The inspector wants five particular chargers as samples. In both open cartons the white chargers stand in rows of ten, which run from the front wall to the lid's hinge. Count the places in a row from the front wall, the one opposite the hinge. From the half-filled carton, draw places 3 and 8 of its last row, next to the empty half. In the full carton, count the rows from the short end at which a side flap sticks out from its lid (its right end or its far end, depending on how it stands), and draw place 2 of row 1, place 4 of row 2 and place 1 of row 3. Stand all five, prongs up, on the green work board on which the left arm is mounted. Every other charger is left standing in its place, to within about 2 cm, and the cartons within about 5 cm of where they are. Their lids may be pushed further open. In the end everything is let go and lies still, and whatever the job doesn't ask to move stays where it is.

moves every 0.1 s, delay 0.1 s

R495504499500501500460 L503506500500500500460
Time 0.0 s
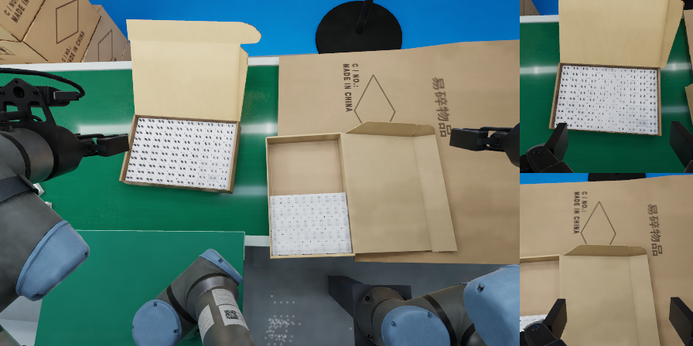C575 R585630302503589546600498496088 L414629305501588548600501497088

R490509498499503501460 L505512500499500500460
R475521496498507502460 L512528501497500500460
R465529494497511503460 L517539502495501500460
R451540492496517504470 L524556503493501500464
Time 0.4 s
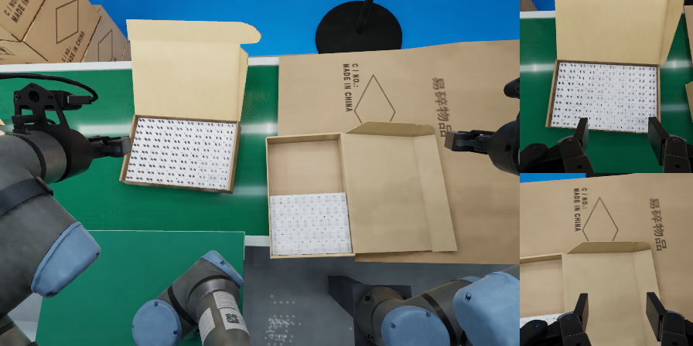C575 R579635301505589545600499491049 L416636305501589546600501497051

R447545491495522506479 L527563503491501500472
R442549490494527507495 L529569503489501501484
R442549490493529508500 L529569502488502501500
R441549490492531508500 L529569502488502501500
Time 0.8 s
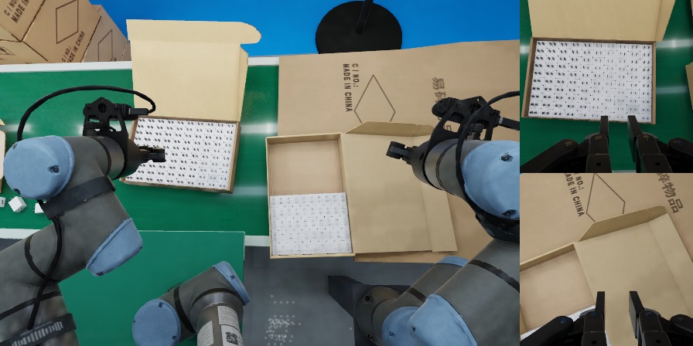C575 R560651298509593537593505463023 L426658306500594535600501495019

R442550490492532509500 L530569502487502500500
R442550490492533509500 L530568503487502500500
R442550490492533509500 L530569502487502500500
R441549490491533508500 L529569502488502501500
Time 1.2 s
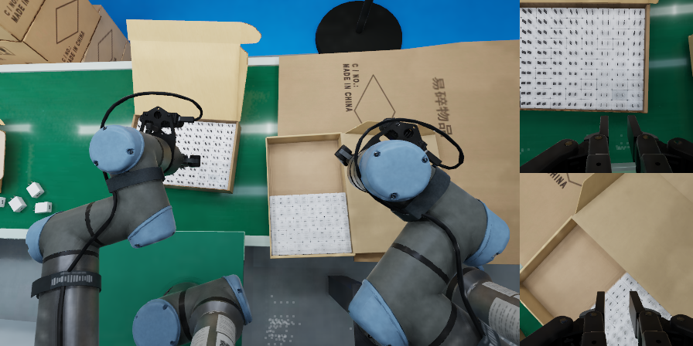C575 R539670294511597523569509428023 L437683307501598520600501492019

R441549490491532508500 L528569502488502501500
R441549490492530508500 L523570502489501501500
R442550490493529508500 L518570501490501500500
R450556491494526507500 L510562500493501500500
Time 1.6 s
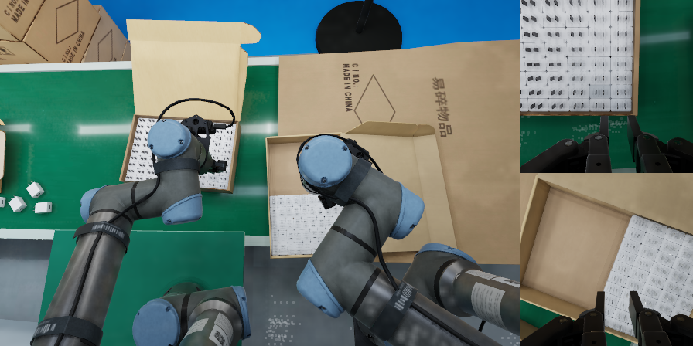C575 R517688291507599509534506406023 L446709307500600506600501490019

R458562493494524506500 L506553499495501500500
R475560495496517504500 L502535499
R485553497497512503500 L501523499
R496536498498505502500 L500509500
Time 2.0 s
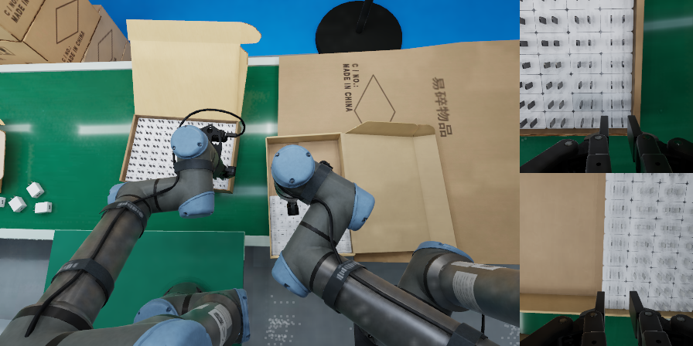C575 R503709289501600501507501400023 L449726307500600500599500489019

R498524499 L500504500
R500509500
R500504500
hold
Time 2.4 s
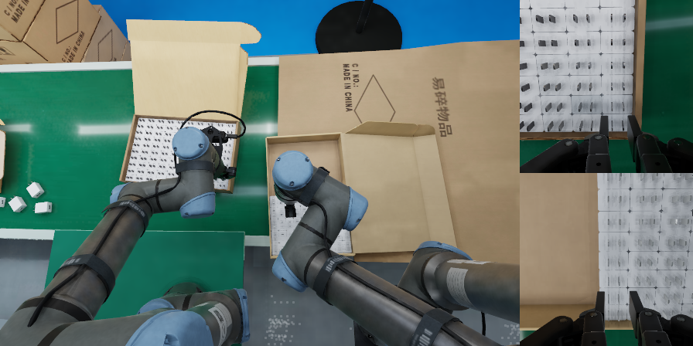C575 R503717288500600500504500400023 L449728307500600500599500489019

hold
R500508501 L500505501
R500516501500501500500 L501509503
R501526501 L502516504
R501530500 L502521503
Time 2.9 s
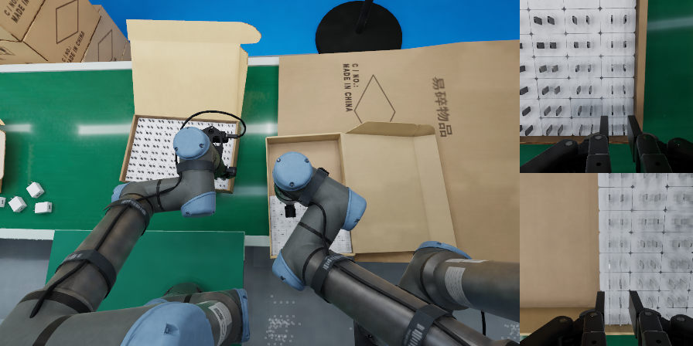C575 R503721288500600500504500400023 L449730308500600500599500489019

R501526500 L501519501
R500519500 L500514500
R500510500 L500507499
R500506500 L500505499
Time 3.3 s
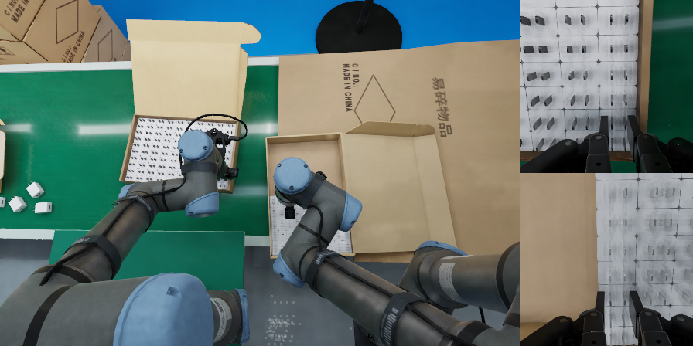C575 R503729288500600500503500400023 L449736309500600500599500489019

R500502500500500500477 L500502499500500500481
R500501500500500500477 L500501500500500500481
R500500500500500500479 L500501500500500500481
R500500500500500500486 L500500500500500500487
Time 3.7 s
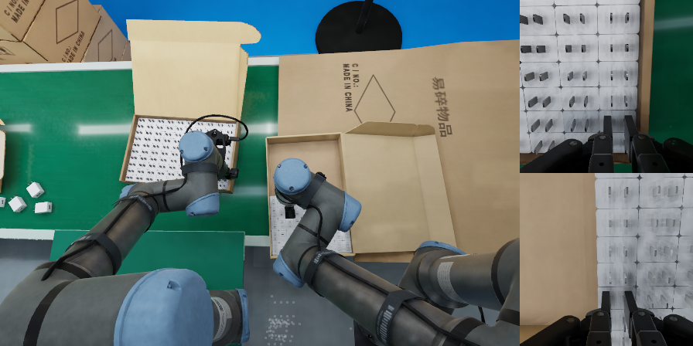C575 R503730288500600500503500400014 L449736309500600500599500489013

R500497500500500500486 L500497500500500500487
R500494500500500500486 L500494500500500500488
R500482500 L500482500
R499473500 L500473501
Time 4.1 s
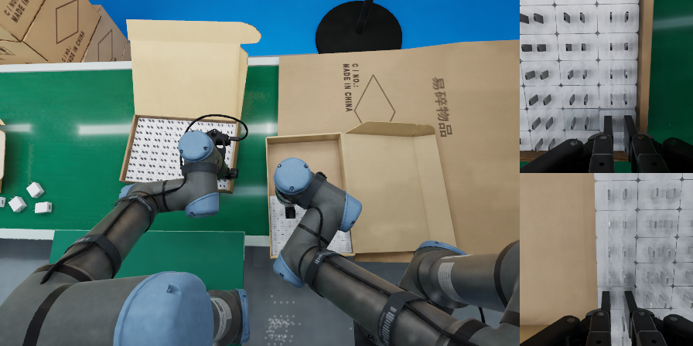C575 R503729288500600499503499400014 L449735308500600499599500489012

R498463501 L500463501
R498461501 L500461502
R498467501 L500467502
R499476500 L500476502
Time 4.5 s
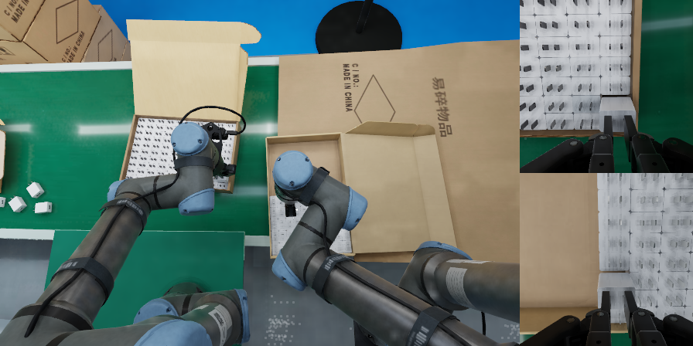C575 R503717288500600499503499400014 L449723308500600499599500489012

R499488500 L500489501
R499494500 L500495501
hold
hold
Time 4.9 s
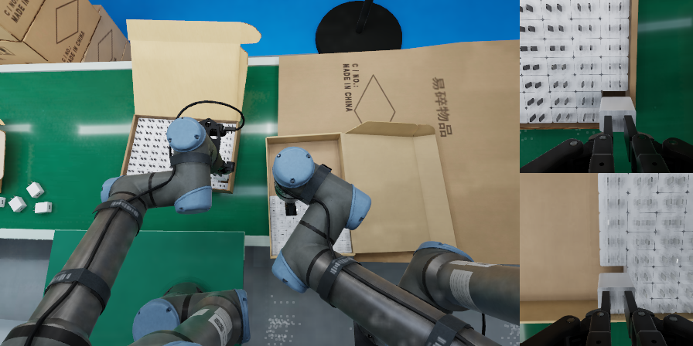C575 R503712288500600500503500400014 L449719309500600500599500489012

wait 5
R497498499 L496495497
R495496497 L491491494
R494495496 L479478486
R494495495 L470470480
R493495495 L456465471
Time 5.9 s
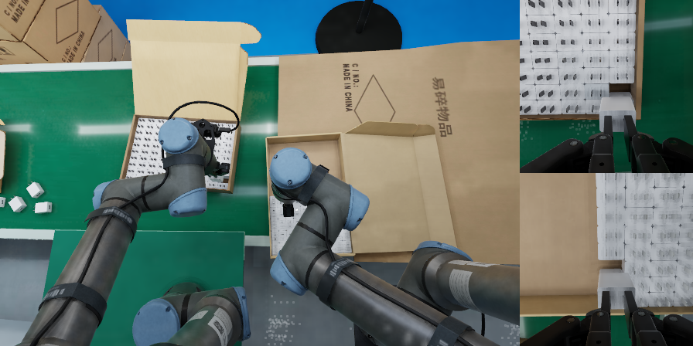C575 R501711287500600500503500400014 L444714306500600500599500489012

R493495495 L448468465
R493495495 L440478459500498500490
R493495495 L438487458
R493495495 L436497457
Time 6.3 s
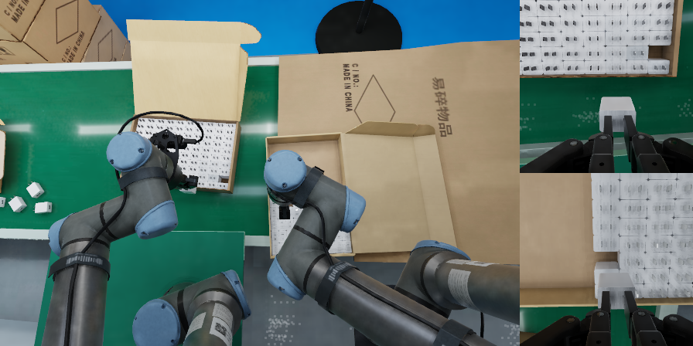C575 R498709286500600500503500400014 L425703293500600500600500490012

R493495495 L436499457500499500490
R493496495 L436501457
R492496495 L436501457500498499490
R492496495 L437501457
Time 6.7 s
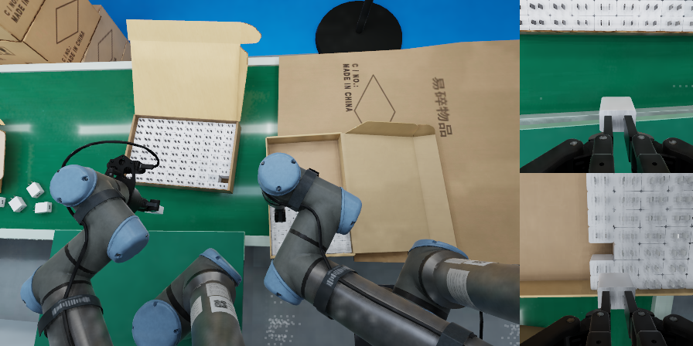C575 R496707284500600500503500400014 L401702278499600500600501492012

R492496495 L437501457500498499490
R491496494500501500490 L437501457500498500490
R490496493 L437501457
R480493486 L436500458500498500490
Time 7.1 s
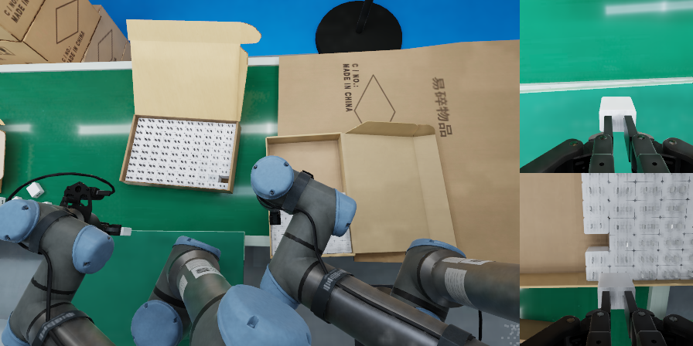C575 R492706282500600500503500400014 L378703263500600500600500494012

R471491480 L436500458
R459492473500501499490 L435500457500498500490
R456496471 L436500457
R453499469500502499490 L436500457500498500490
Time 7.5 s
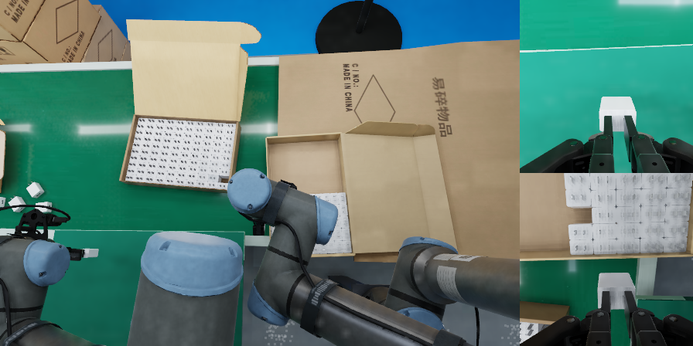C575 R481703274500600500502500400014 L354703247500600500600500496012

R453500469 L436500457
R453503469 L442512462
R453506469500501500490 L449523466
R458518472 L468537478500499500490
